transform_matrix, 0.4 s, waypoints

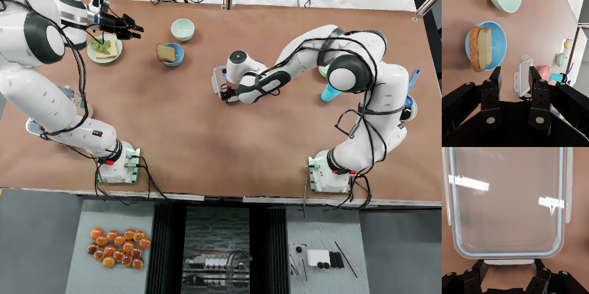R 334 -37 12, 0 0 -100, 25 -97 0, 69. L 555 431 233, 22 -78 -58, 16 -56 81, 39. Camera -260 12 1116, 28 0 -96, 4 -100 1
right matrix: 0.967 0.254 -0.005 0.334 0.254 -0.967 -0.002 -0.037 -0.005 0.001 -1.000 0.012; gripper: 0.069
left matrix: 0.964 0.156 0.217 0.555 0.267 -0.564 -0.782 0.431 0.000 0.811 -0.585 0.233; gripper: 0.039

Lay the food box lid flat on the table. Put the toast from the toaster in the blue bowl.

right matrix: 0.967 0.255 -0.005 0.334 0.255 -0.967 -0.002 -0.037 -0.005 0.001 -1.000 0.012; gripper: 0.034
left matrix: 0.964 0.155 0.215 0.557 0.265 -0.565 -0.781 0.431 0.000 0.811 -0.586 0.232; gripper: 0.038
